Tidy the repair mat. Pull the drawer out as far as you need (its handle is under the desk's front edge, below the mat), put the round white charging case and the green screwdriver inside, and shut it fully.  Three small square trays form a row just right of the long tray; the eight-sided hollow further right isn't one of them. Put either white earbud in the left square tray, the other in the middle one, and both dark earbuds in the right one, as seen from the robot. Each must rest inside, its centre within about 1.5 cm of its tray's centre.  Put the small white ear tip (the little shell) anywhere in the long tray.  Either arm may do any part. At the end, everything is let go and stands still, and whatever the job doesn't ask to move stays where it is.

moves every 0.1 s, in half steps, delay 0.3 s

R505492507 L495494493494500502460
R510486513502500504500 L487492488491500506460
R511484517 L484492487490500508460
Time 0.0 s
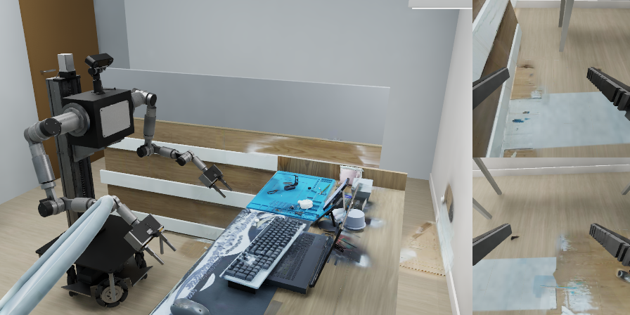C520 R429733612571566475465502406092e308695653 L486748795570567473464499407092e367697847 E500532

R509486511502500504500 L487494490494500507469
R509488511 L487494490493502505482
R512484513502498504500 L484492487490502506493
R510482515 L484492487490500508500
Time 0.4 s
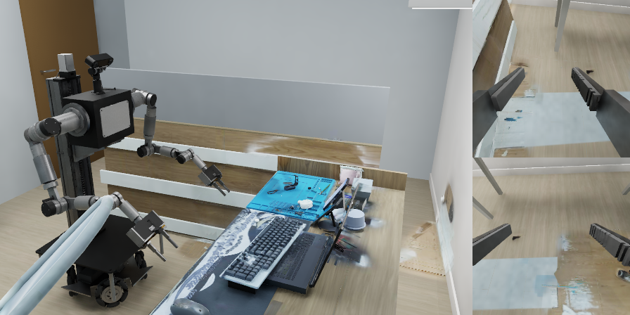C520 R431730615570568475465502406092e312694654 L484746792567568469465491407044e368697848 E500532

R510482515502500504500 L483490485490500508500
R510486513 L485492489491502506500
R510484513502500504500 L485494489491502506500
R510484515 L484492487492500507500
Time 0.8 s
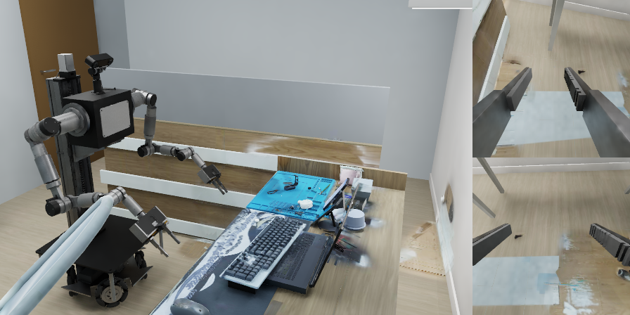C520 R434726618568569477465502406092e316693655 L481743788563568463466481408038e368697849 E500532

R513484516500498504500 L483490485490500508500
R511484517 L483492485490500506500
R509484511 L487494488491500506500
R509486511502500504500 L487494488492502507500
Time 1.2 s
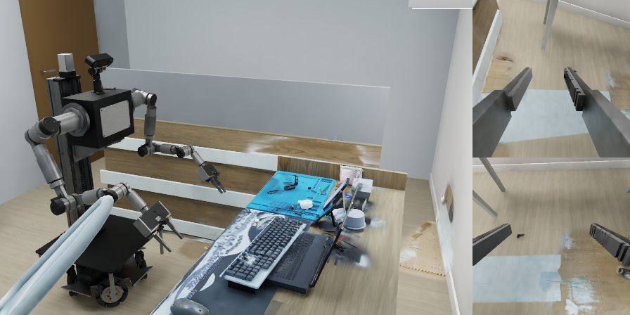C520 R437722621567571477466502406092e320692656 L478741785560567457466473410038e368697850 E500532

R510484515 L484490487490502508500
R513482516502500504500 L484490487490500506500
R510484515502500506500 L483492485490500506500
R511484511 L486492486491502506500
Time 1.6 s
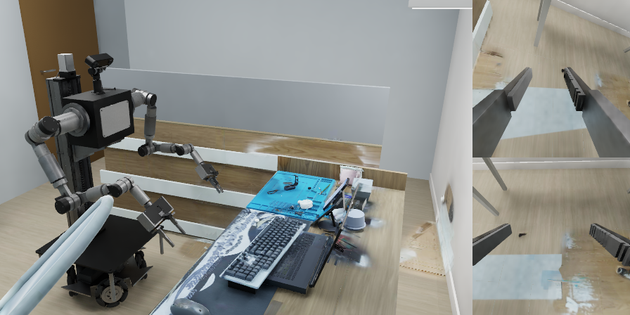C520 R439718624566572478467502406092e325690656 L476738781557567452467464413038e368697851 E500532

R509486511502500504500 L485492489492502507500
R510484515 L484492487492500507500
R512482514502498504500 L484490487490500506500
R510484515 L483490485490500506500
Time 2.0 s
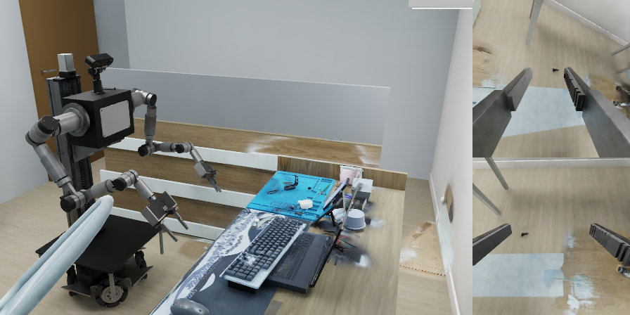C520 R442715627564574479467502406092e330688657 L473736777553565446469456416038e368697851 E500532

R510486513502500504500 L485494489492500507500
R510486513 L487494488492502507500
R512484513500500504500 L484492487491502506500
R512484514 L483490485490500506500
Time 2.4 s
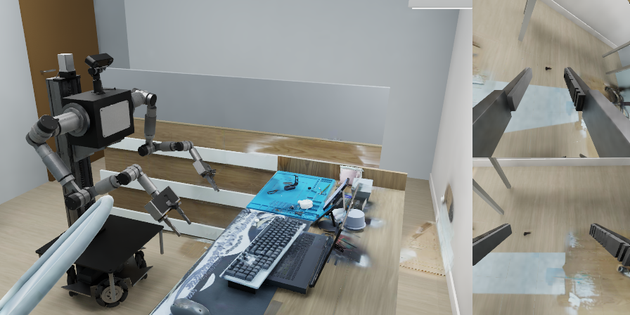C520 R444711631562576480468502405092e335685658 L470733774551563441471448419038e368697852 E500532

R510482515502500504500 L485490484490500506500
R509486511 L487494488491502506500
R509486511502500504500 L485494489492502507500
R510484515 L484492487490500508500
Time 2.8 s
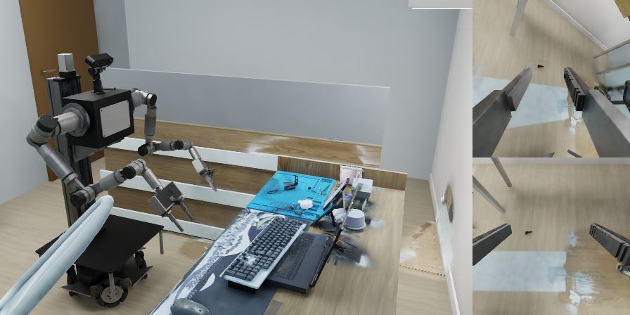C520 R447707634561577481468501405092e340682659 L467730771548561436473441424038e368697852 E500532

R512482514502500504500 L483490485490500506500
R512484514 L483490485490502506500
R509486511500500504500 L485494489491502506500
R509486511 L485494489492500507500
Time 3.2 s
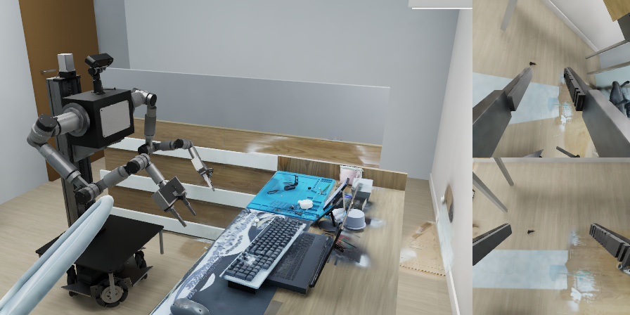C520 R450703638559579482469502405092e345679660 L465728767545558431476434429038e368697852 E500532

R512482513502500504500 L483492485490500508500
R510482515 L485490484490502506500
R510482515502500504500 L484490487490502506500
R509486511 L485492489491500506500
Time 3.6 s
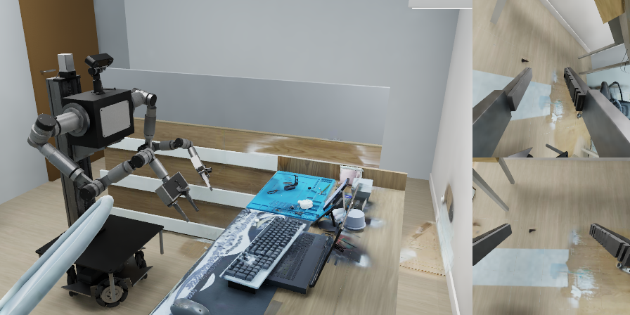C520 R452700641557580482469501405092e349675661 L462725764542554427479427434038e367697852 E500532

R511486511502500504500 L484494487492500507500
R512486513 L483492485492502507500
R512482513502500504500 L485490484490502506500
R510484513500498504500 L483492485490500506500
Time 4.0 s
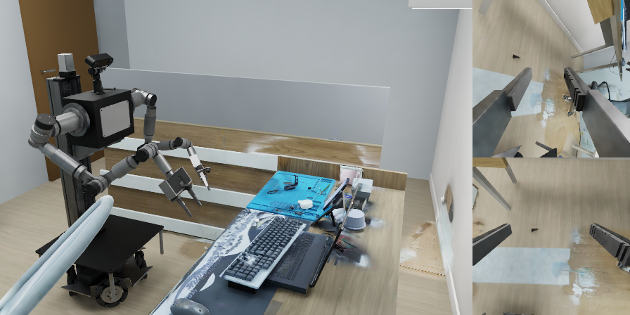C520 R455696644555582484470501405092e353671662 L459723761539550423483422440038e366697852 E500532

R509484511500500504500 L485494489491500506500
R509486511 L485494489492502507500
R512484513502500504500 L485492484490502508500
R512484513 L483490485490500506500
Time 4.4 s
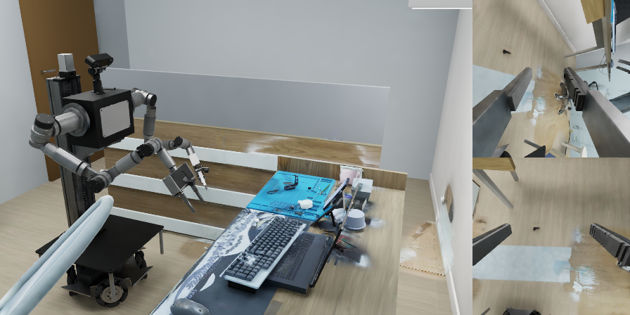C520 R458692647553583484471501404092e358666663 L456720757537546419486416447038e365697852 E500532

R512482513502500504500e518474517 L483490485490500506500
R509484511e516474519 L484494487491502506500
R510484513502500504500 L486494486491502506500
R512484513 L483492485492500507500
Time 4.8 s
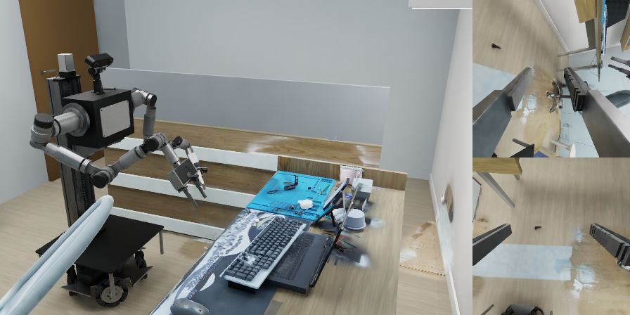C520 R460689651551584485471501404092e361661664 L454717754534540415490412454038e364697851 E500532

R512482513502500504500 L483490485490500508500
R511484511 L483492485490502506500
R510484509500500504500 L484494487491502506500
R508486510 L485494489491500506500
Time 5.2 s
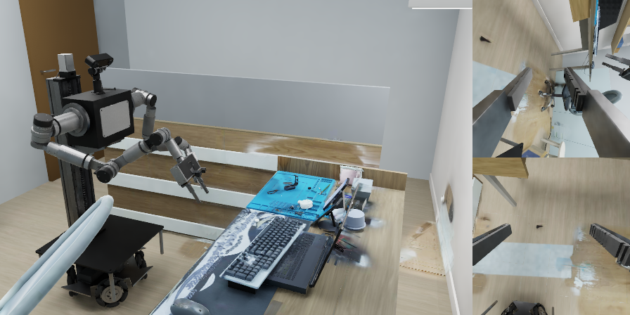C520 R463685654550586486472501404092e365655667 L451714750533535412495408461038e363697850 E500532

R508486510e510476513 L487494490493500505500
R507490508501500502500e508476540 L487496490493502505500
R507490506 L487496490495502504500
R506492509502502504500 L488498492495502504500
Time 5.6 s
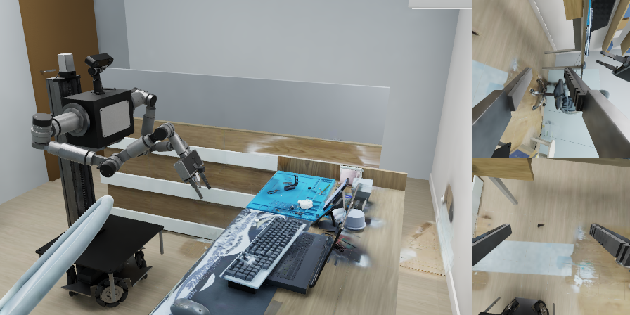C520 R465682657548587486472500404092e367649669 L449712748532530410498405468038e362697850 E500532

R505492507e500458511 L489498494495502504500e497462508
R505488507 L491494495495500504500
R503490503501500502500 L491494495
R503496503 L491500495499502503500
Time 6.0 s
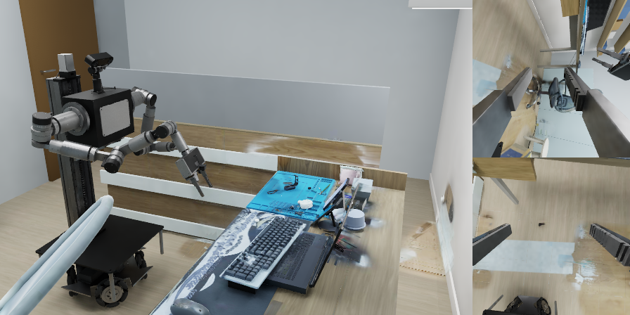C520 R466680659546588487472500404092e368644675 L447710745530526408501404473038e361695850 E500532

R504494498 L492496497497502503500
R503496501 L492500497
R503494501502500504500e500464500 L492500497498500501500e500464506
R503492501 L492496497496500502500
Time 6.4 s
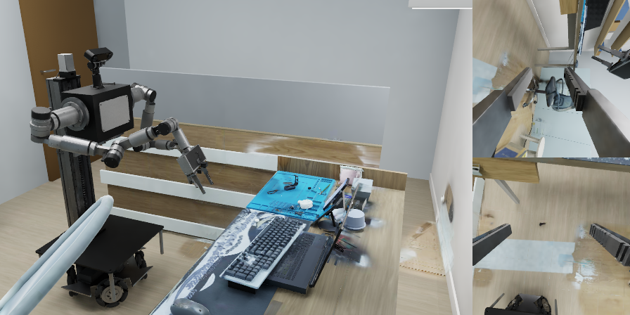C520 R467678660546588487472500404092e368638677 L446709744529524408503403475038e361689850 E500532

R503492501 L492494497
R503496501 L492498497499502503500
R502496499e500464496 L492500497497502503500e504464500
R502492499 L492496497
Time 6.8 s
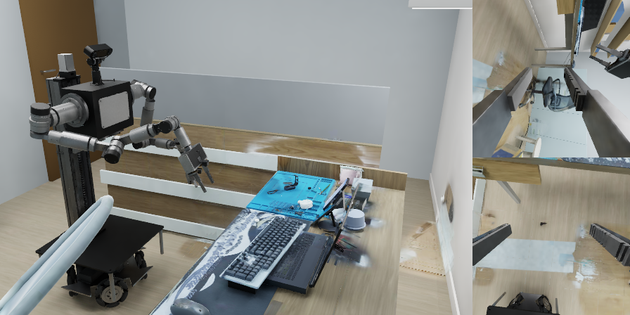C520 R468677661546588488473501404092e368633678 L446708743530522407504403478038e361685850 E500532

R502494499502502504500 L492494497497500503500
R503496501 L492500497
R502492499 L493496499
L496500502
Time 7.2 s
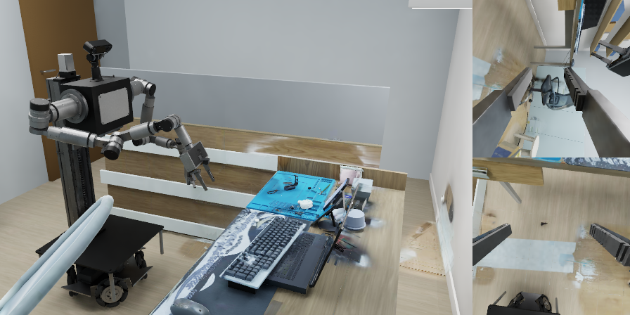C520 R469677664544589489474500403092e368629678 L444709742529521406505402480038e361681850 E500532

R500500496e501488497 L496502502e503488501
R500500496e501488497 L496504502e503488501
R498500496 L496500502
R498502494 L496502502
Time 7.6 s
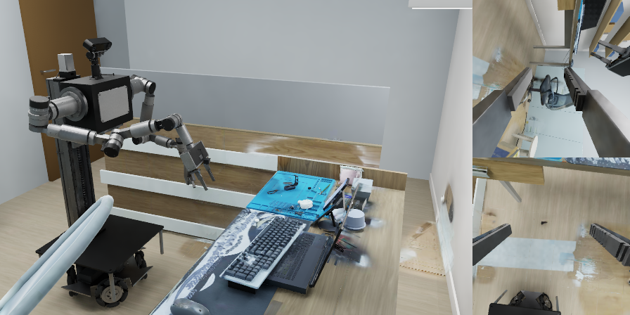C520 R469676663544589488473500404092e368627678 L444708741529521406506402480038e361678849 E500532

R498500494 L496502502
R498500494 L496504502
R498502496 L496504502
R498502496 L496502502
R498500494 L497502503
R498500496 L497502503
R498502496
R498502494
R498500494 B505498501
R498500496 B509497503
R498502496 B514495504
R500502494 B517493505
R500500494 B518493505
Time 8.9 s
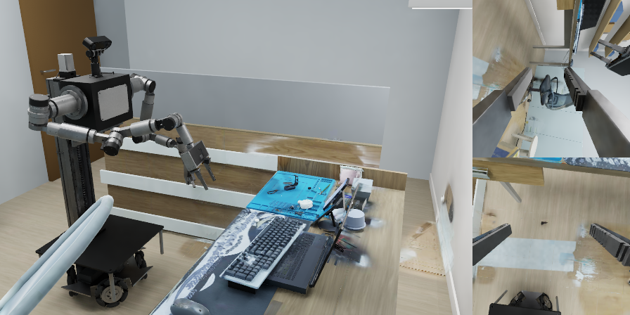C520 R470675663544589488473500404092e369625677 L444708741529521406506402480038e362677849 E500532

R498500496 B518493506
R499502496 B518493506
R498502494 B518493506
R498500494 B517493506
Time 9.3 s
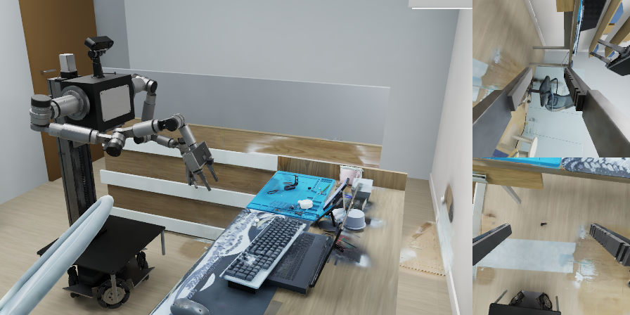C520 R474675661544589488474500404092e373625675 L448708739529521407506402480038e365677846 E500532

R499500496 B517493506
R499500496 B517493506
R498502494 B518493506
R498502494 B518493506
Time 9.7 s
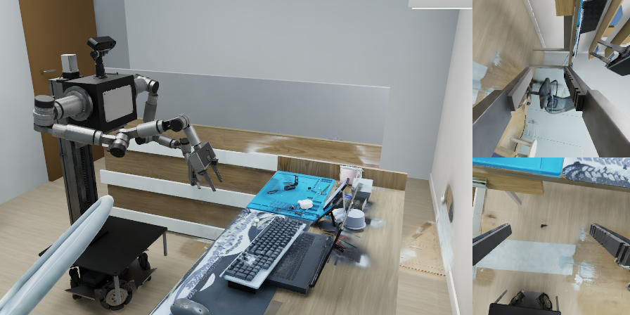C520 R479675659544589489475500403092e377625672 L452708737530521407506402480038e367677843 E500532

R499502496 B518493506
R498502494 B518493507
R498500494 B517493506
R500500496 B517493506
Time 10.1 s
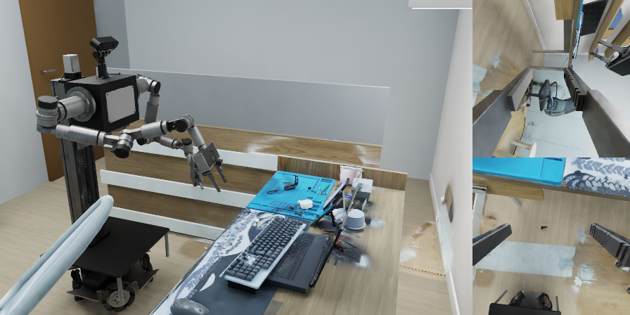C520 R484675658544589489476500403092e382625670 L456708735531521407507402480038e370677841 E500532

R501502496 B517493506
R498502494 B518493506
R498500494 B518493507
R499500496 B518493507
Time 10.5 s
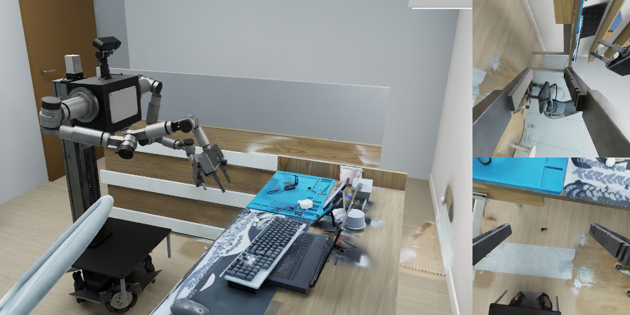C520 R488675657544589490477500403092e387625667 L460708734533521408507402480038e373677838 E500532

R499500496 B518493506
R498502494 B518493506
R498502494 B517493506
B517493506
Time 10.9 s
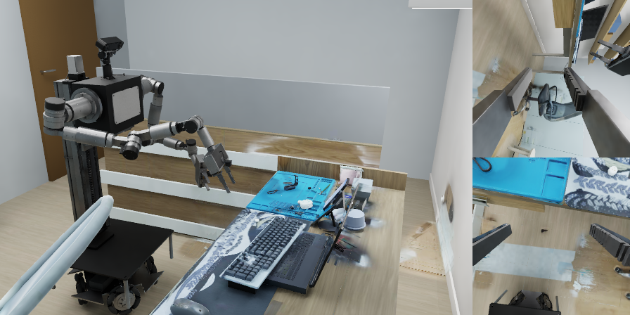C520 R494675656544589491479500402092e392625665 L464708732534521408507402480038e375677836 E500532

B517493506
B518493506
B518493506
B518493506
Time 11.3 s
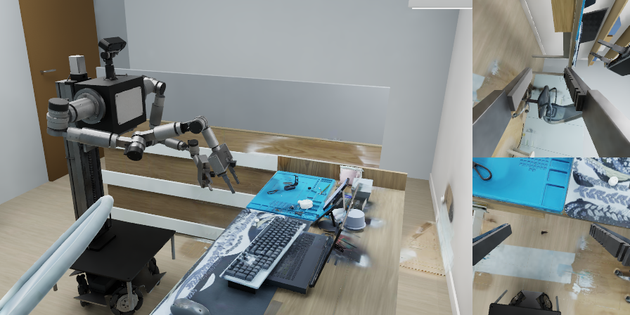C520 R498675654545589491480500402092e396625663 L468708731535521409507402481038e378677833 E500532

B518493506
B517493506
B517493506
B517493506
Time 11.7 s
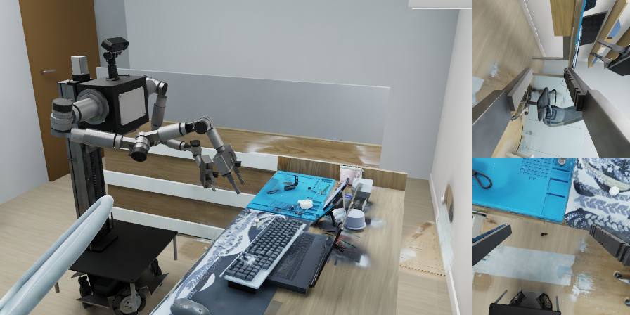C520 R503675653545589492481500402092e401625660 L472708729536521409508402481038e381677831 E500532

B518493506
B518493506
B518493507
B518493507
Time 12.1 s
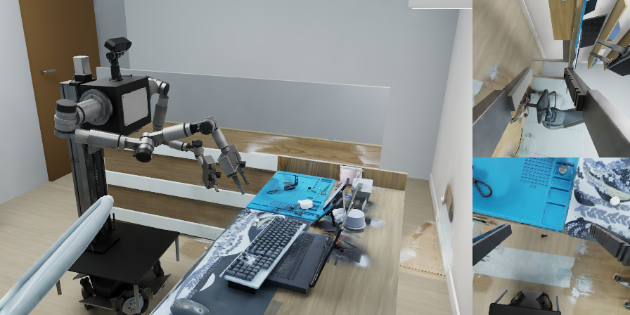C520 R508675652545589492482500402092e406625658 L476708728537521409508402481038e384677828 E500532

B517493506
B517493506
B517493506
B518493506
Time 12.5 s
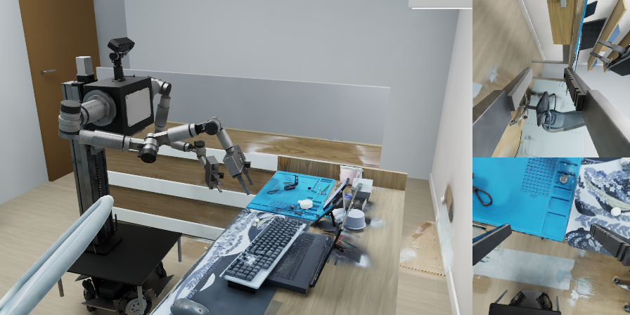C520 R513675652545589493483500401092e411625656 L480708727538521410508402481038e387677826 E500532

B518493506
B518493506
B518493506
B517493506
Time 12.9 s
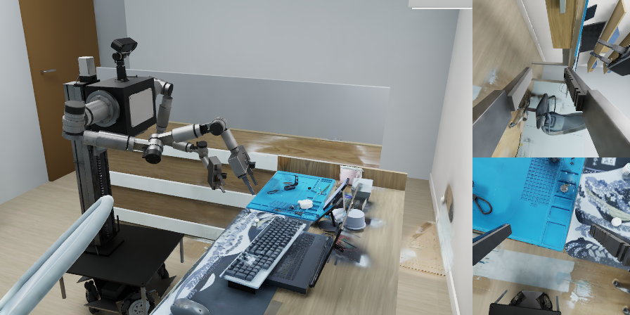C520 R518675651545589493484500401092e416625654 L484708726539521410508402481038e390677823 E500532

B517493506
B517493506
B517493506
B518492506
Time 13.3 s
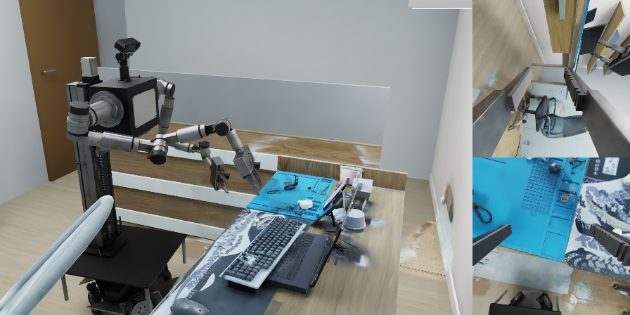C520 R523675650545589494485500401092e421625652 L488708724540521411508402481038e393677821 E500532

B518492506
B518492506
B518493506
B517493507
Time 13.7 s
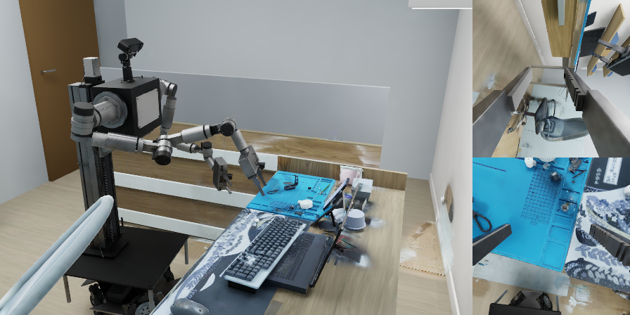C520 R528675649545589494487500401092e426625650 L492708723541521411509402481038e395677819 E500532

B517493507
B517493506
B518493506
B518493506
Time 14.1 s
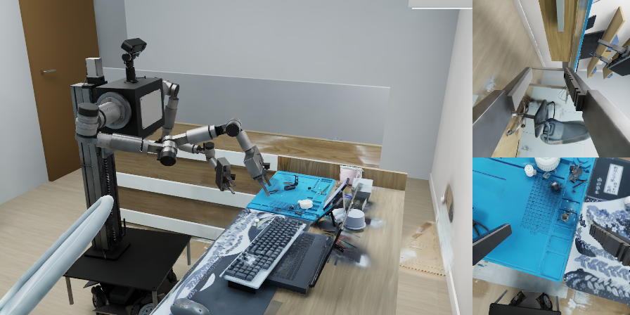C520 R533675648545589495488500401092e431625648 L496708722542521412509402481038e398677816 E500532

B518493506
B518493506
B517493506
B517493506
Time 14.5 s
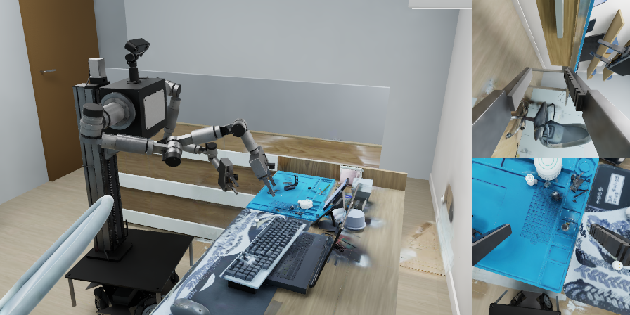C520 R538675648545589495489500401092e436625646 L500708721543521412509402481038e401677814 E500532

B517493506
B517493506
B518493506
B518493506
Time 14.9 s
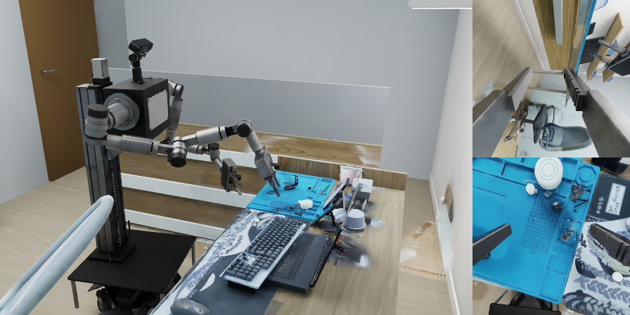C520 R543675647545589496490500400092e441625644 L504708720544521413509402481038e404677812 E500532

B518493506
B518493507
B517493507
B517493506
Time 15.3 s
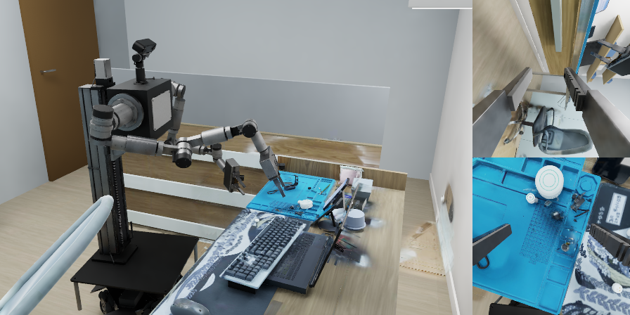C520 R548675647545589497491500400092e446625642 L509708719546521413510402482038e408677810 E500532

B517492506
B517492506
B518492506
B518493506
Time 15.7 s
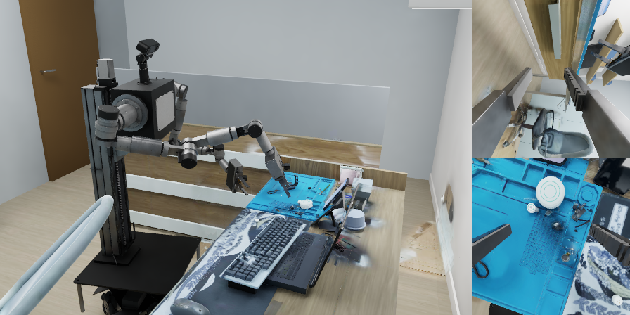C520 R553675646545589497493500400092e451625641 L513708718547521414510402482038e411677807 E500532

B518493506
B517493506
B517493506
B517493506
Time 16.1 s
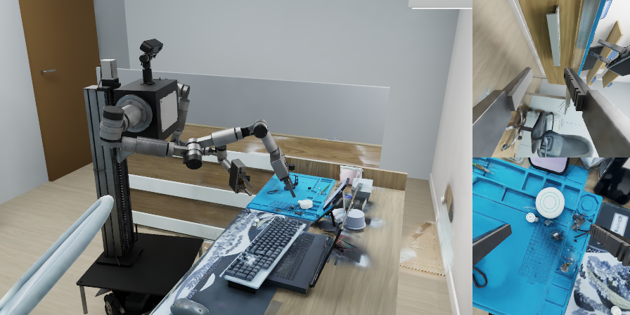C520 R559675646545589498494500400092e456625639 L517708717548521415510402482038e414677805 E500532

B517493506
B513495505
B508496503
hold
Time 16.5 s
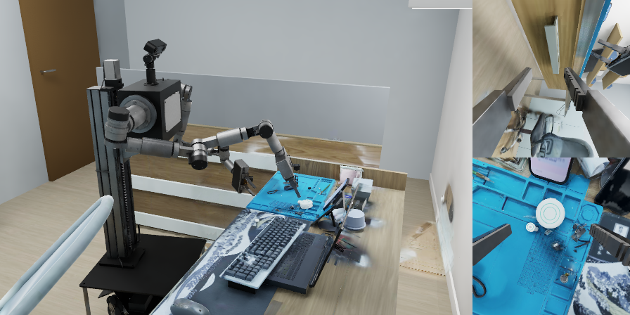C520 R563675645545589498495500400092e461625638 L521708716549521415510402482038e417677803 E500532

hold
hold
hold
R510508500500496498481 L505500493
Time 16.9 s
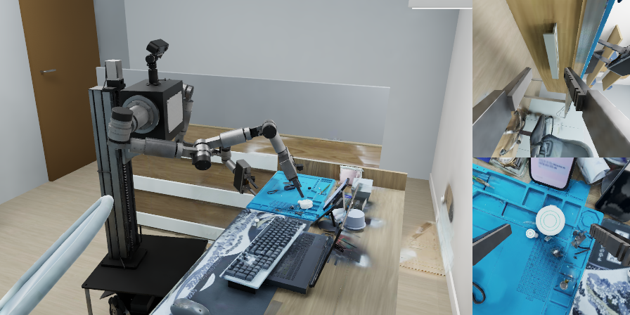C520 R565675645545589498495500400092e463625637 L523708716549521415510402482038e418677802 E500532

R518516501499490494481 L512500488
R512512498499494496490 L511500490
R510514498501494496500 L507498493498498500500
R516518499501490494500 L507500491
R516522499501490494500 L511500490
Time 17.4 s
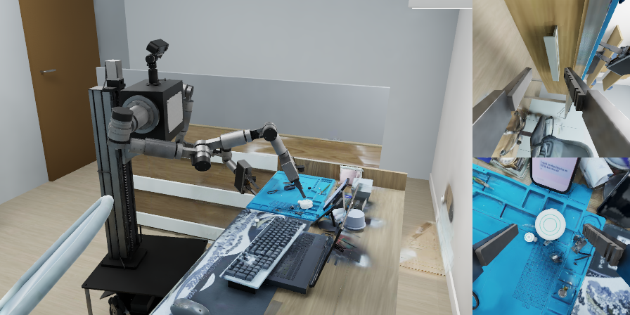C520 R567678645547588499499500400076e463627636 L524708715549521415510402482038e419677801 E500532

R512516500499494496500 L507500493
R506518499 L507498491
R504524499 L510498488
R504526499 L512500488
